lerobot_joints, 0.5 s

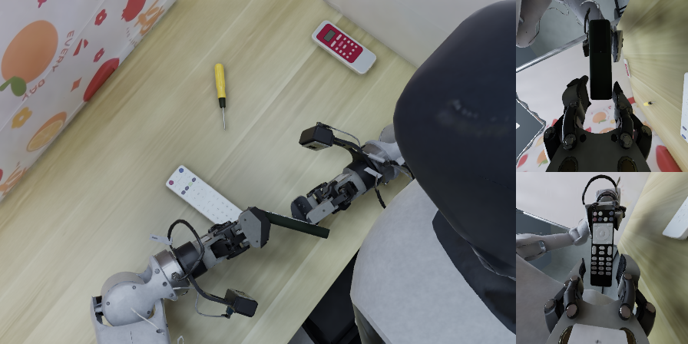R joints -102 -77 73 -93 4 -39 63, 214 43 136, 13 98 15, 32 11 -94, 59. L joints 67 -43 -44 -85 145 43 69, 265 103 156, -22 -97 -10, 35 2 -94, 39. Camera 151 215 1206, 16 -16 -97, -71 -71 0
{"right_j1.pos": -101.9, "right_j2.pos": -77.5, "right_j3.pos": 73.0, "right_j4.pos": -93.1, "right_j5.pos": 3.9, "right_j6.pos": -39.0, "right_j7.pos": 62.6, "right_grip.pos": 49, "left_j1.pos": 66.5, "left_j2.pos": -42.6, "left_j3.pos": -43.8, "left_j4.pos": -84.5, "left_j5.pos": 145.0, "left_j6.pos": 43.0, "left_j7.pos": 69.5, "left_grip.pos": 33}

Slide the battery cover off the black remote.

{"right_j1.pos": -108.2, "right_j2.pos": -71.9, "right_j3.pos": 78.4, "right_j4.pos": -110.3, "right_j5.pos": -4.3, "right_j6.pos": -21.7, "right_j7.pos": 60.2, "right_grip.pos": 50, "left_j1.pos": 71.0, "left_j2.pos": -38.7, "left_j3.pos": -43.1, "left_j4.pos": -92.1, "left_j5.pos": 144.9, "left_j6.pos": 27.6, "left_j7.pos": 59.9, "left_grip.pos": 18}
